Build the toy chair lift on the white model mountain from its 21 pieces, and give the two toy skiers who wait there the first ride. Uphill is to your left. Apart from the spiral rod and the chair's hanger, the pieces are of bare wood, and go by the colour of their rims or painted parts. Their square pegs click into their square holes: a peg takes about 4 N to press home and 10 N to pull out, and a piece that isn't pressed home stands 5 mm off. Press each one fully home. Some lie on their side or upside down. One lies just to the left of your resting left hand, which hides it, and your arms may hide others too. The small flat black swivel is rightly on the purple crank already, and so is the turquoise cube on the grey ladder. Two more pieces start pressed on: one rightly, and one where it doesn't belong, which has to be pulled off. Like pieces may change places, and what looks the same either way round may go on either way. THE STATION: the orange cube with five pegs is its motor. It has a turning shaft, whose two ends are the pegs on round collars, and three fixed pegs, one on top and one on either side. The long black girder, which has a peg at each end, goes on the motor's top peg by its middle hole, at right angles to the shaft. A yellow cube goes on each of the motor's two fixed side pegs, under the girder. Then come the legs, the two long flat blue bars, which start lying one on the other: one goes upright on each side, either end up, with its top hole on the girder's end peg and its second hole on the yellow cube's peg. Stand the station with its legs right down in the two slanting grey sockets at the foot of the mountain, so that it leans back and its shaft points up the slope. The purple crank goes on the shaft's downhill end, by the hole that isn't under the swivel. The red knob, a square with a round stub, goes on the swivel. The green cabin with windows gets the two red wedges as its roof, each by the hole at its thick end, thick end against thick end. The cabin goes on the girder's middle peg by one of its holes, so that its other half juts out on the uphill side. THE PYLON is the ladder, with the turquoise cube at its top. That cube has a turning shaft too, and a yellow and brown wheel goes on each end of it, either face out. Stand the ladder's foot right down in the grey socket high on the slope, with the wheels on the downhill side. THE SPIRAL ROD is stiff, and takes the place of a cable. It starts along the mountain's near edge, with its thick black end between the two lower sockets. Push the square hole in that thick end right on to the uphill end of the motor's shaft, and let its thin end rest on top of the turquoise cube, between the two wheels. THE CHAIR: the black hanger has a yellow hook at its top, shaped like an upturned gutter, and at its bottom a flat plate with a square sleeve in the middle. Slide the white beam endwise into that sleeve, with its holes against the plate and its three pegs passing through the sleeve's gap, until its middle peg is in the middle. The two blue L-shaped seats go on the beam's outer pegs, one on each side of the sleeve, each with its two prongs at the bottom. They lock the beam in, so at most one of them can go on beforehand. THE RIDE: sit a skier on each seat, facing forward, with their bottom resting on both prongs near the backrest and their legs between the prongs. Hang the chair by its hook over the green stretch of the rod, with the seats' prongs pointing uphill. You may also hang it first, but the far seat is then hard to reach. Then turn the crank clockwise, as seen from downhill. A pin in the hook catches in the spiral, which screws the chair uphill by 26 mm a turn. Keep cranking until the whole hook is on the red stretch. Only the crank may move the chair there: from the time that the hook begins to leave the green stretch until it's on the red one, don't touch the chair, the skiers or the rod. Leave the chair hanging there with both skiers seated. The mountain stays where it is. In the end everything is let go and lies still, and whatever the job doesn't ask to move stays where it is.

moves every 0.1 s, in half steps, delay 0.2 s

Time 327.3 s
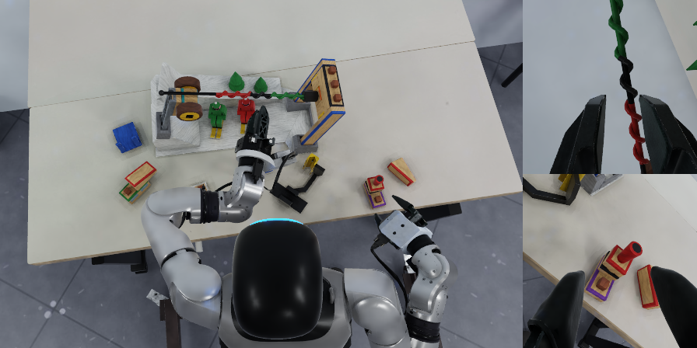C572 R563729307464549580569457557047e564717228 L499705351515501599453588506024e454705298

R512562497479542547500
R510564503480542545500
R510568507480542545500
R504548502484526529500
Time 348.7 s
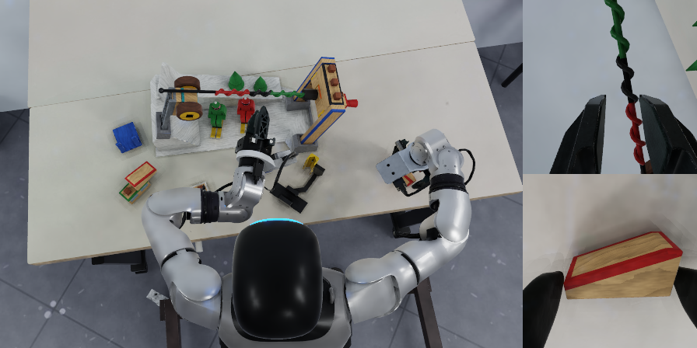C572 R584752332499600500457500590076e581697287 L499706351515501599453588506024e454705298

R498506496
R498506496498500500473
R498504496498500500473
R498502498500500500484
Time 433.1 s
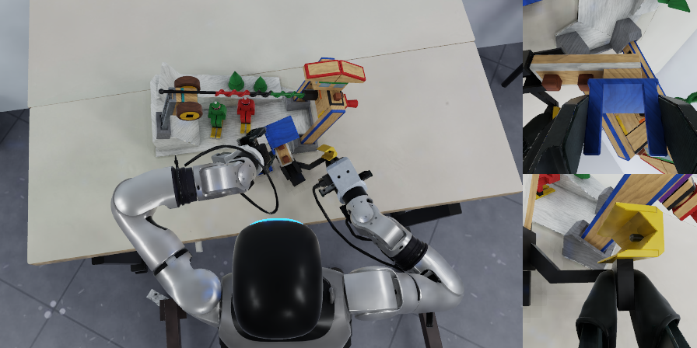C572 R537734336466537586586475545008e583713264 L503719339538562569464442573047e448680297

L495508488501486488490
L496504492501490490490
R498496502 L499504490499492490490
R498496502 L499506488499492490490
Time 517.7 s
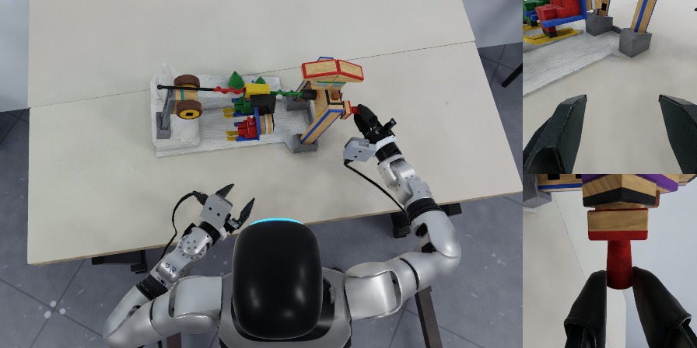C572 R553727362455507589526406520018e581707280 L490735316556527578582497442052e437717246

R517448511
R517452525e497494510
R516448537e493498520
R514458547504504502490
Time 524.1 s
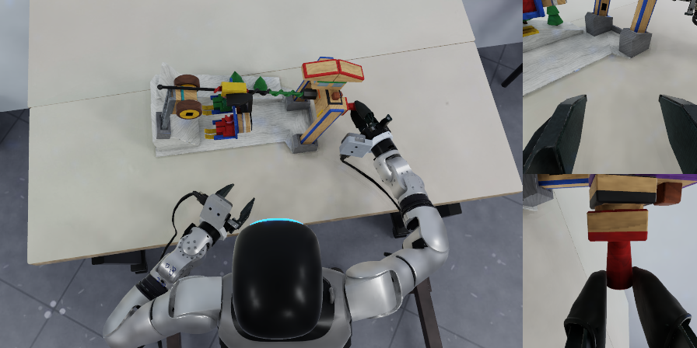C572 R552731366456506589527406520018e578711283 L490735316556527578582497442052e437717246

R507480486
R504490496
R502494502
R502498504
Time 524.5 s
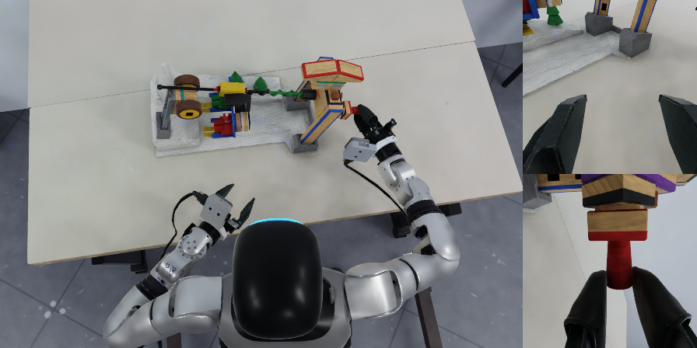C572 R553728362455507589527406521018e581709279 L490735316556527578582497442052e437717246

R502498504
R502498502
R502498502
R502498502
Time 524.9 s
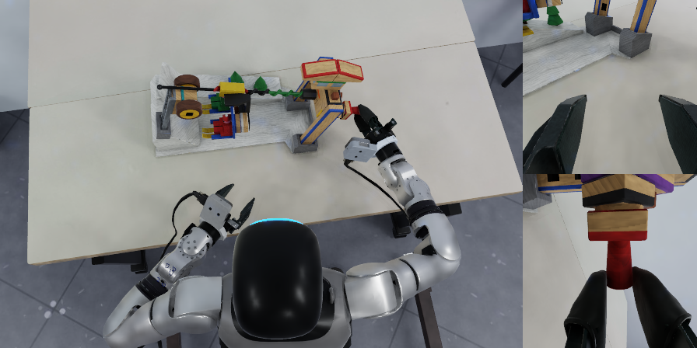C572 R553728362455507589527406521018e581709279 L490735316556527578582497442052e437717246

R502498502
R502496502
R502498502
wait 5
R502498502502500498515
R502498500502500498515
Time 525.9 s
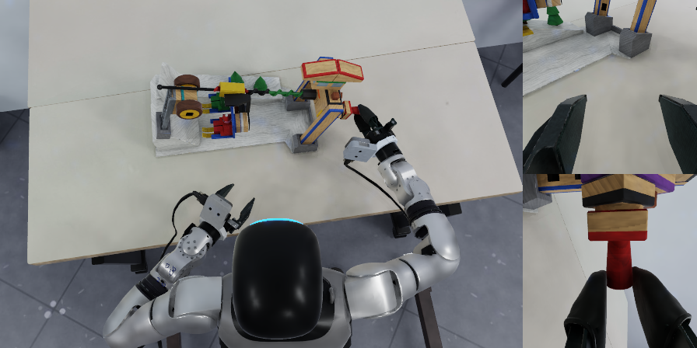C572 R553728362455507589527406521018e581709279 L490735316556527578582497442052e437717246

R500500500500500500511
R500506498
R500506498
R502506498
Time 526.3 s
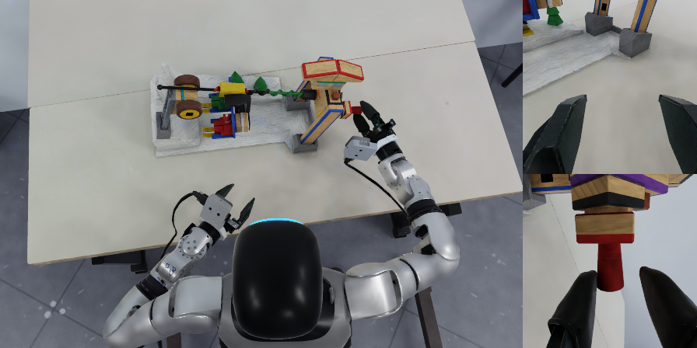C572 R553727363455505589527406519031e581709279 L490735316556527578582497442052e437717246

R502504498
R502504498
R502504498
R511502483
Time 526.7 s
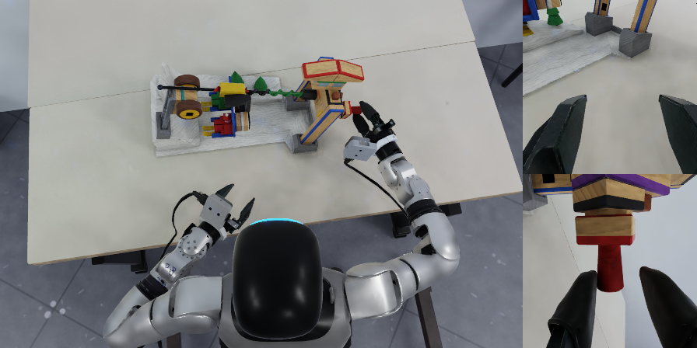C572 R553727363455506589527406520031e581708279 L490735316556527578582497442052e437717246

R520500463
R525494453
R523488453
R511486473
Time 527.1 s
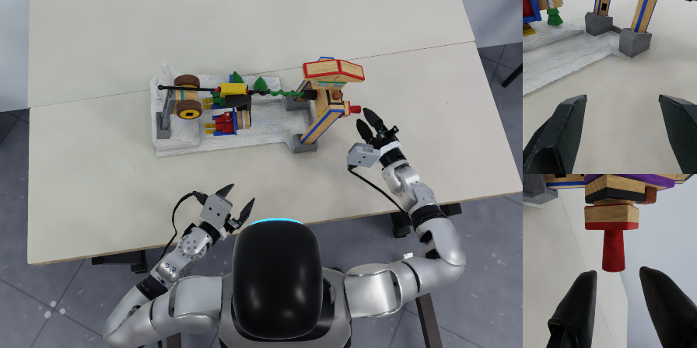C572 R556728358456508589526406522031e583707276 L490735316556527578582497442052e437717246

R503488488
R498492500
hold
hold
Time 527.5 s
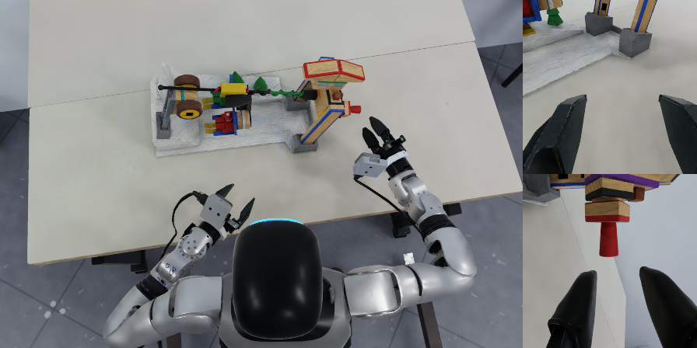C572 R558727354455507589527406521031e586705272 L490735316556527578582497442052e437717246

hold
hold
hold
hold
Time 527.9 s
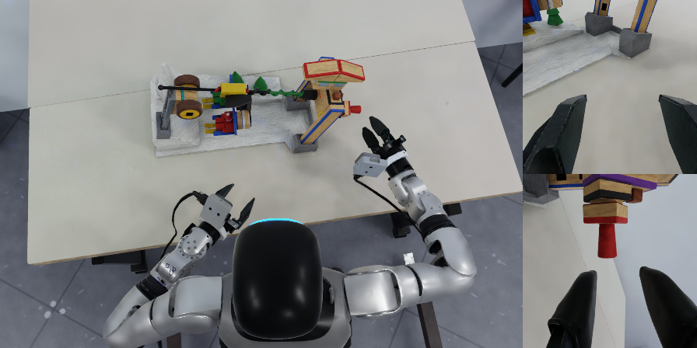C572 R557727354455506589527406520031e586705272 L490735316556527578582497442052e437717246

hold
hold
hold
hold
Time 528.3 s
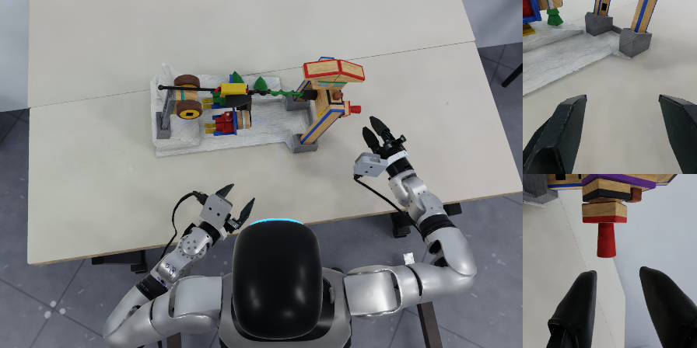C572 R558727354455506589527406520031e586705272 L490735316556527578582497442052e437717246

hold
hold
hold
hold
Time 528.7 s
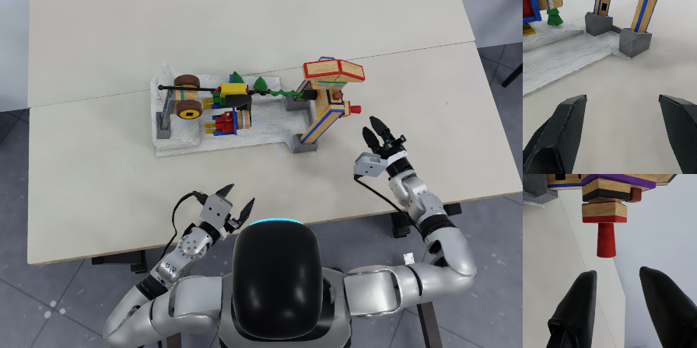C572 R558727354455506589527406520031e586705272 L490735316556527578582497442052e437717246

done
